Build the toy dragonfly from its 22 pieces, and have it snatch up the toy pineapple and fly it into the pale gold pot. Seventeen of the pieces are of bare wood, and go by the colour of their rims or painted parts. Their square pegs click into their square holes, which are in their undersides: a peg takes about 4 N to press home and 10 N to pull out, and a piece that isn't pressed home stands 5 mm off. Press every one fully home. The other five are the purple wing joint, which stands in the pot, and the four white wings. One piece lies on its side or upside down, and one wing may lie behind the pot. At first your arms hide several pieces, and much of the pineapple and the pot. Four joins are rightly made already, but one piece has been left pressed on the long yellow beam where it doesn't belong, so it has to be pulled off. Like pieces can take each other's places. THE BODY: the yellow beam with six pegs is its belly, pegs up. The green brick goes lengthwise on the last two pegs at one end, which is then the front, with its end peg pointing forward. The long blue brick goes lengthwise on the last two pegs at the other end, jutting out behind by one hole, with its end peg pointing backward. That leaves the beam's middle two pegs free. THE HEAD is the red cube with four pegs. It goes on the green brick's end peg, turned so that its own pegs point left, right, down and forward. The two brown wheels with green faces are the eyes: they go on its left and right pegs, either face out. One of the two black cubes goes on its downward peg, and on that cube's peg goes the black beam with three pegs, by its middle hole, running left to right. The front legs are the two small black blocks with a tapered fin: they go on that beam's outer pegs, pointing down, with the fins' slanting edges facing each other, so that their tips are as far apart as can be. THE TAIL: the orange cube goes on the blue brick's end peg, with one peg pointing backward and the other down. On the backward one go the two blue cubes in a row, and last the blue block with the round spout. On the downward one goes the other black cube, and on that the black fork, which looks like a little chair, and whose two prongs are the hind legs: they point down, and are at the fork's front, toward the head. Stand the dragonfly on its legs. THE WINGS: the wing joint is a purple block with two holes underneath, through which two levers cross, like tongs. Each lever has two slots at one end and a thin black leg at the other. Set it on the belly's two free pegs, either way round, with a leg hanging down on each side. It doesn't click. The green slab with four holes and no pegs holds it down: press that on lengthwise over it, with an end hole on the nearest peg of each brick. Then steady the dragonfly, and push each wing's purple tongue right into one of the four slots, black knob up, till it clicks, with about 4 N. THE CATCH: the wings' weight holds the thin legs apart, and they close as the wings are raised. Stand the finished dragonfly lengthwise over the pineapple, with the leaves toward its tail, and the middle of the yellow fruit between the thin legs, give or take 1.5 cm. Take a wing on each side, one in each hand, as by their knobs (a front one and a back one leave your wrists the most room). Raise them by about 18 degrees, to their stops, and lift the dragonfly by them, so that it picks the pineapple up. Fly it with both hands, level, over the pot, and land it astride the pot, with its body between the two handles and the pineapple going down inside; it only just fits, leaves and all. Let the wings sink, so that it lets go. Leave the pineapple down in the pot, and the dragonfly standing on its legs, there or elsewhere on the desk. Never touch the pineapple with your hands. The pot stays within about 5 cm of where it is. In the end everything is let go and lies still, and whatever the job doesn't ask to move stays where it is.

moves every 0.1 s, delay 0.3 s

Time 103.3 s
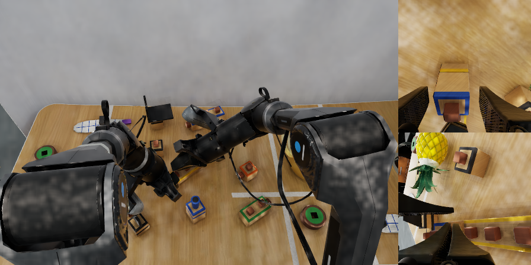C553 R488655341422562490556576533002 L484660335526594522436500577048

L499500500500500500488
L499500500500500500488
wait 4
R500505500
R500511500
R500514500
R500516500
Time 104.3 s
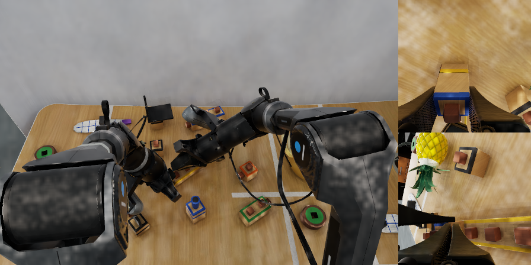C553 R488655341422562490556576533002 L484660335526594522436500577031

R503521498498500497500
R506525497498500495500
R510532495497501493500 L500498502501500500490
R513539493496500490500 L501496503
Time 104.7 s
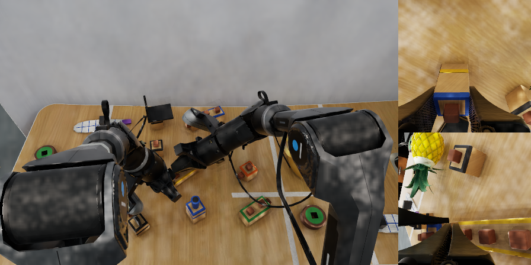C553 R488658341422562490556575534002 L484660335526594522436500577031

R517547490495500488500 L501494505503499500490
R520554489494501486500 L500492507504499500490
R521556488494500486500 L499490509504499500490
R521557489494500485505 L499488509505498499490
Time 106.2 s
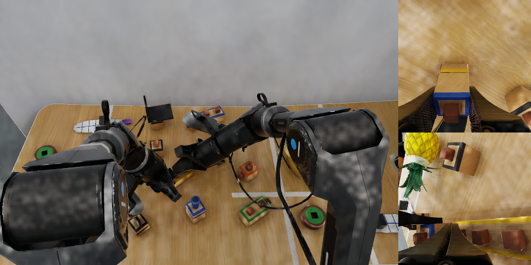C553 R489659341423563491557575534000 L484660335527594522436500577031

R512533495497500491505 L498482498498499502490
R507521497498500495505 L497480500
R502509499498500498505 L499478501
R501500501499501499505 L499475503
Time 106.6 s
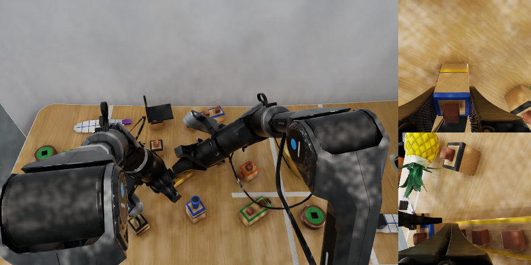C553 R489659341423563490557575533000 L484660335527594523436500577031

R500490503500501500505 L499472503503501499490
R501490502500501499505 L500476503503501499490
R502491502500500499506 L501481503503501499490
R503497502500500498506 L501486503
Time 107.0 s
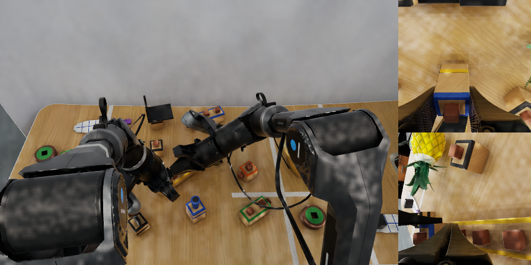C553 R487657340422561489555577533000 L483658334525595520436501577031

R503501502500500498505 L501488502
R503502502 L501489502
R503502502 L501489503
R503503502 L501491503
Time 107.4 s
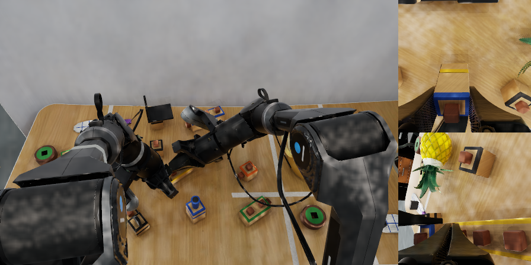C553 R487654340421561490555577533002 L483655334526594520436501577031

R503505502 L501493503
R503507501 L501495502
R503507501 L501496502
R503507500 L501497502
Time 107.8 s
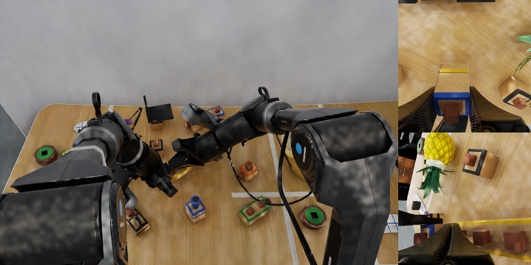C553 R487653340421560490554577533002 L482653334526594521436500577031

R503506501 L501497502
R503507500 L501498501
R503507500 L501498501
R503507500
R503507500
R503508500 L503507502
R503508500 L506514502
R503508500 L505519502
R502508499 L504523501
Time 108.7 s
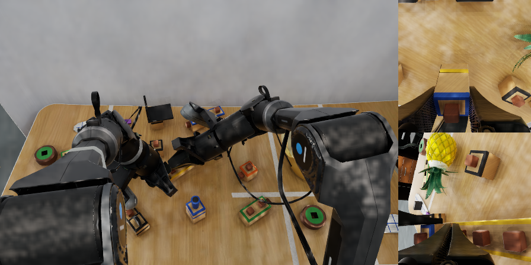C553 R487652340421560489554577533002 L482652334526594522436500577031

R500506498 L502523499
R499502497 L500522498
R498499497 L499519497498500500525
R498497496 L499517496498500501525
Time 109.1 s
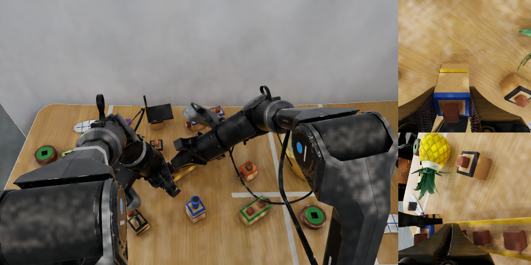C553 R488654342422562491556575534002 L484655335527593524436499577031

R498496497 L498516495497499501517
R498493500 L497517493496499502500
R498493501 L496517492495500502500
R498493501 L496517492495499501500
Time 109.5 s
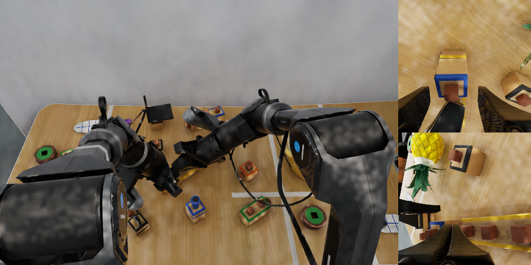C553 R489656341423563490558575532002 L485656337528593526437498577054

R498494501 L496515492496500501500
R498494501 L497511493497500501500
R498495502 L498506497
R499496502 L499502499
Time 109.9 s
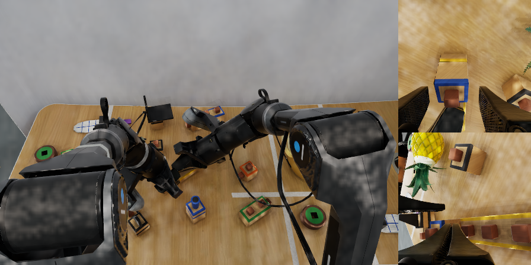C553 R489656340423563490557575532002 L485658336527593524436499577055

R499497502
hold
hold
hold
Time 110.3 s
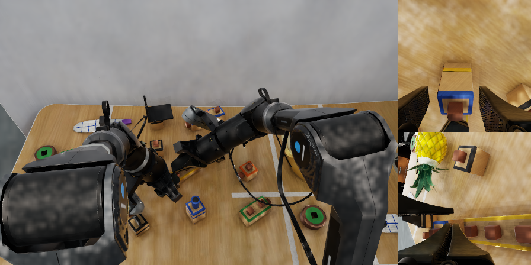C553 R488655340423562490556576533002 L485660335527594522436500577055

hold
L498500500
L496499501499501501500
L496499501
L497499502
L499499501499500500463
L500498501500499499463
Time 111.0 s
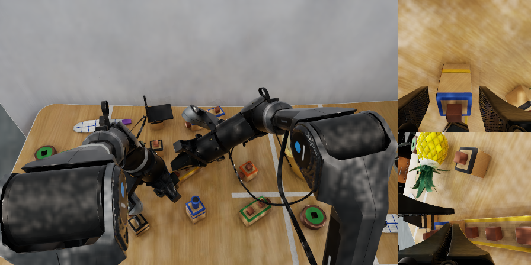C553 R488655341422562490556576533002 L484660335526594522437499577055

L501498501500499499478
L501498501500499499488
L501498501500499499489
L500498501500499499489
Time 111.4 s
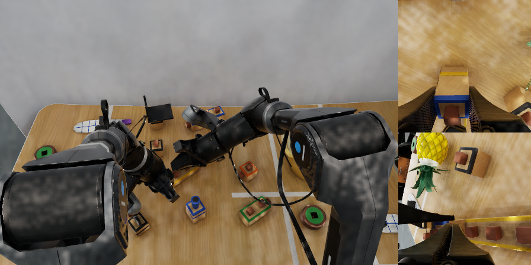C553 R488655341422562490556576533002 L483660335525594522437499578031

L500498502
L500499502
L501499501
hold
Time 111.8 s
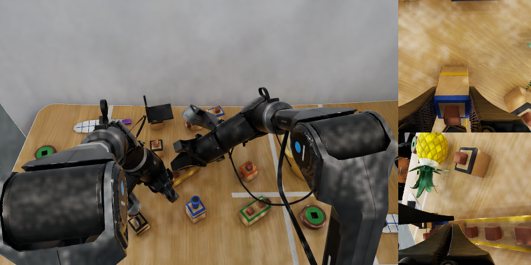C553 R488655341422562490556576533002 L483660335526594521437500578030

hold
R499506500
R499511500499502501500 L499500500
R499515500
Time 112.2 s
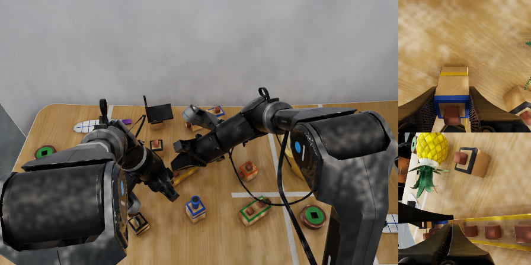C553 R488655341422562490556576533002 L483660335526594522437500578030

R500519499
R505527498499501496500
R509532496498501493500
R514539494497501490500 L500497502
R517545492497500488500 L500495504502500500490
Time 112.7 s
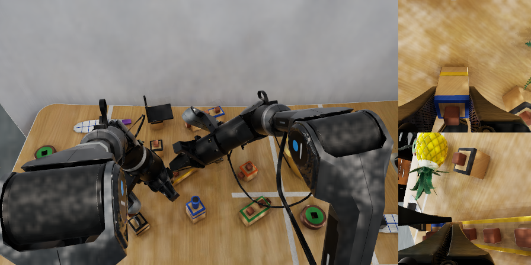C553 R487657341421561491555577532002 L483660335526594522437500577030

R520553490496500486500 L500491506504500501490
R524561487495500484500 L500488509505500501490
R525563487495500483500 L500486510505499500490
R526564487495500482500 L500484511506499500490
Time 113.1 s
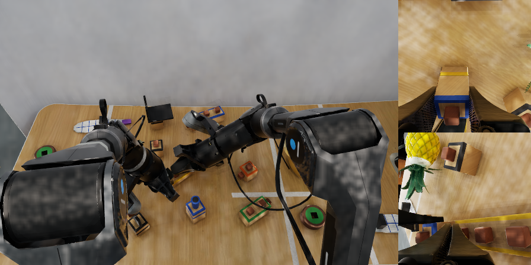C553 R488659341422562491556576531002 L483660335526594521436500577030

R525562487496500483500 L500483512508499500490
R525560488496500483500 L500482514509499501490
R525560488496500483500 L500481515509499502490
R525560488496500483500 L500479516508499502490
R525560488496500483500 L500480515506499500490
R525560488496500483505 L500482515505499499490
R525560488497500483505 L500486515507498498490
R525560488497500483505 L500488513509498498490
R525560488496500483505 L499493506507500501490
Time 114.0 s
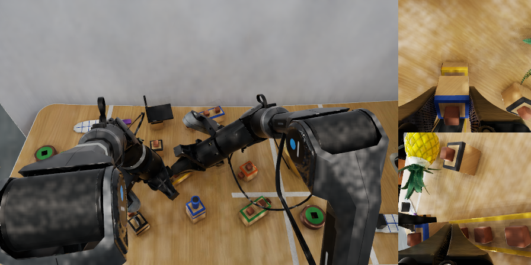C553 R488659341422562491557576531001 L483658335526594522436500577030

R525560488496500483505 L498496504506500504490
R520550492497500486505 L498500493498501504490
R516540495498501489505 L498503481490502503490
R510526498499501493505 L498500482491502502490
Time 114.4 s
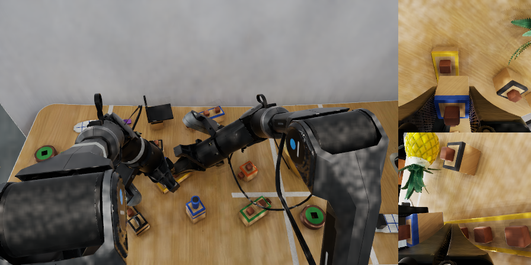C553 R488659341422562491557576531001 L484654339528592529435496576030

R504514499499500496505 L500495489495502501490
R501502499500500498505 L499489496
R498491500501500501505 L497485498
R500489501 L497489498
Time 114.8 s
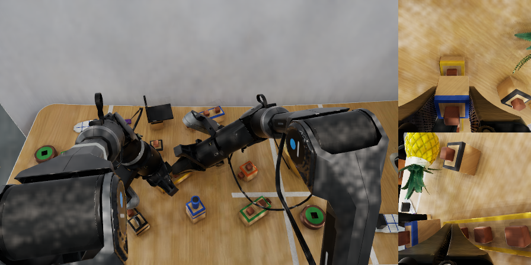C553 R488659341422562491556577531001 L483655336526594522436500577030

R501487500 L497493498
R501491499 L498497499
R501496498 L498497500
R501500498 L498497500
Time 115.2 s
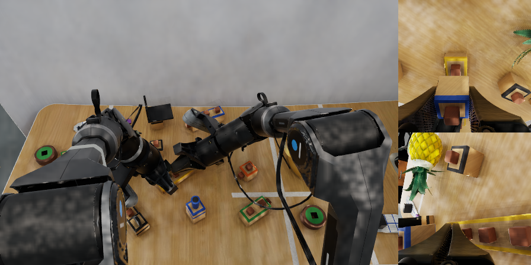C553 R488657341421561492556577531002 L483652335527594521437500577030

R501501498 L498497500
R502502498 L499498500
R502501498
R501501499
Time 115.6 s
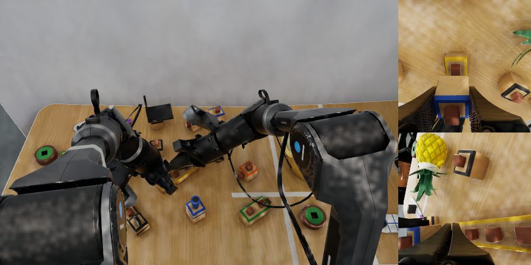C553 R488655341421561492556577531002 L483652335526594522437500577031

hold
hold
hold
R502499500
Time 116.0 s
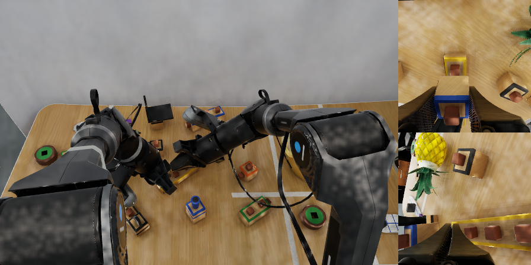C553 R488655341422562491557576531002 L482651335526594522437499577031

R504497501 L500500500
R505493501
R506490502
R514485505501502500500 L501500500500504501490
R522482506503503499500 L502500500501508502490
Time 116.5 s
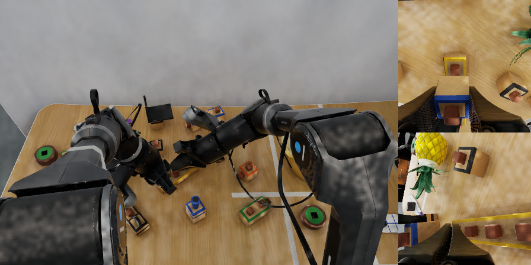C553 R488655341422562491556576532002 L482651335526594522437499577031

R537477510506506498500 L505501500502518505490
R549475511508508497500 L508503500503526507490
R564474509510510494500 L511504500504535509490
R572474507511511493500 L512506499504541510490
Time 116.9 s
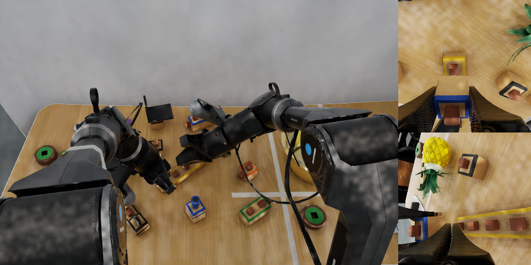C553 R493649342422562494557575533002 L482651335525594522440498580031

R577475500512512490500 L512507499504544510490
R579476494512513489500 L512507499504545510490
R579480486511514487500 L512506499504546510490
R579484481510514486500 L512506499504546510490
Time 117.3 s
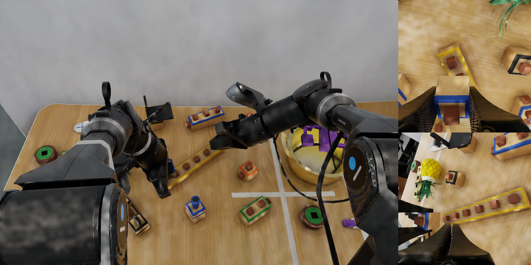C553 R513639346426566511565567535002 L486650336524595519474488596031

R578491474509514484500 L512506500504546510490
R577496469507514482500 L512506500504546510490
R574502463504514481500 L511506501503546510490
R571505458502514481500 L511506501503546510490
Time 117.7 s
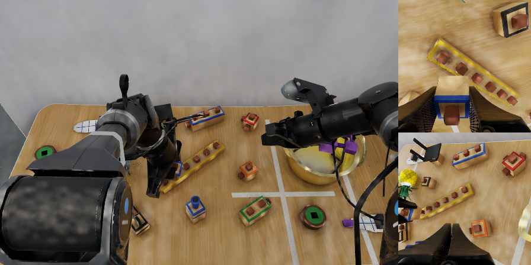C553 R540631342440573532580552531002 L490651336521597514525481595031

R558507460500512483500 L511506501503546509490
R547507463499510485500 L512506502503546509490
R530506473499507490500 L512505502503546509490
R519505482499505493500 L512505503503546509490
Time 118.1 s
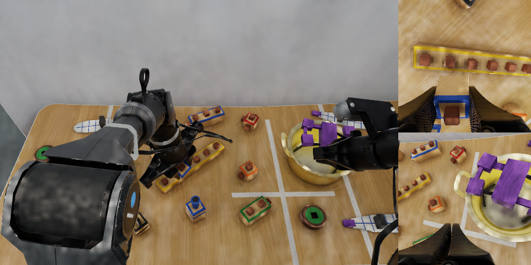C553 R564630330463581545593532519002 L494651336517598509570481569031

R510504491500503497500 L512505503502546509490
R505503496 L513505503502546509490
R503503499 L514504503502547509490
R502503500 L514504504502547509490
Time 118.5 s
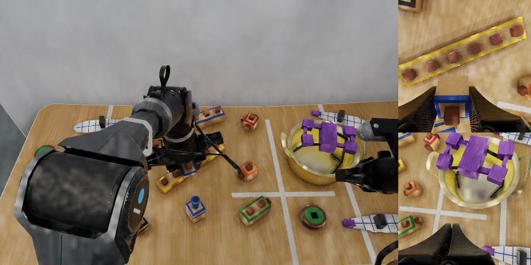C553 R574631321476585546597521512002 L498651337512599507596487525031

R502503500 L514503504501547509490
R502503500 L515503504501546510490
R502502501 L515503504501546510490
L516503504501546510490
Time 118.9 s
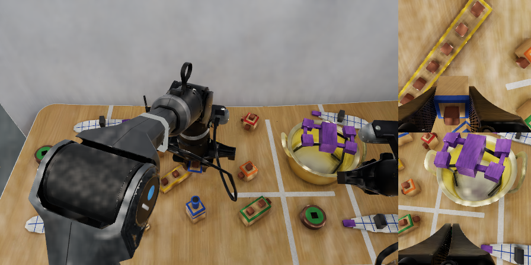C553 R574631321476586546597521512002 L502651339506600506596496474031

L517503504500546510490
L518503504500546510490
L518502503500546511490
L518502503500546511490
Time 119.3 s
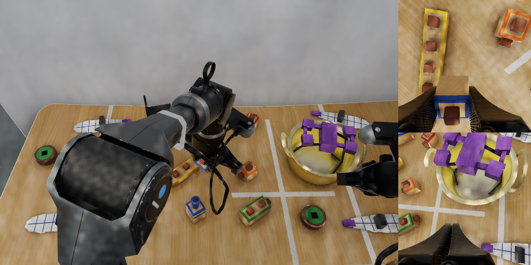C553 R574631320476586546597521511002 L508651340499600508571506430031

L519502503500546512490
L520502503500546512490
L521501502499546513490
L522501502499546513490
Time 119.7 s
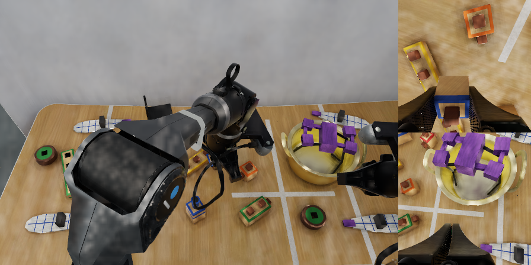C553 R575631321477586546597520511002 L514650342493599511527513405031

L522501502499546514490
L522501501499545514490
L522501500499544515490
L522501499499543515490
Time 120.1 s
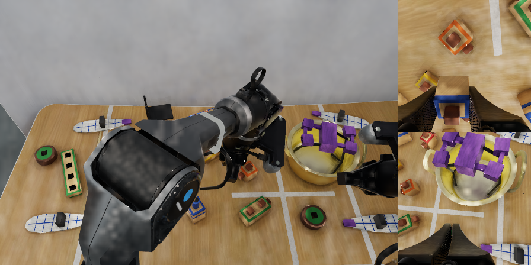C553 R575631321477585546597521511002 L521648343488598517475514404031

L519503499499536513490
L516505500499530511490
L510510500499519508490
L506513499499512505490
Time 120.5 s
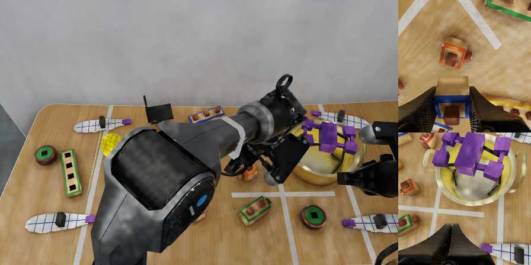C553 R575631321477585546597521511002 L528647343484596524432508427031

L503514499499506503490
L502514498499504502490
L502513498499503502490
L502512498499502501490
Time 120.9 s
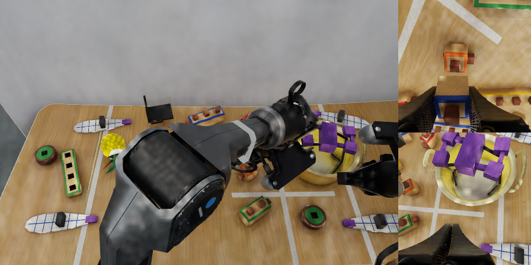C553 R575631321477585546597521511002 L531648343483595528419502442031

L501510498
L501509497
L501508497
L501508498
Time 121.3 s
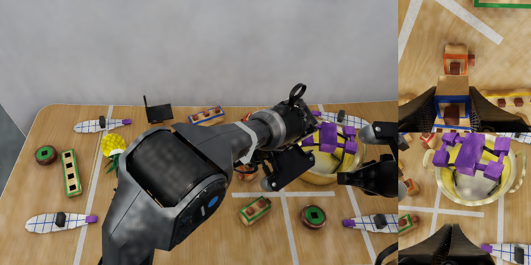C553 R575631321477585546597521511002 L531649344482594528418502443031

L501507498
L501505499
L500502499
hold
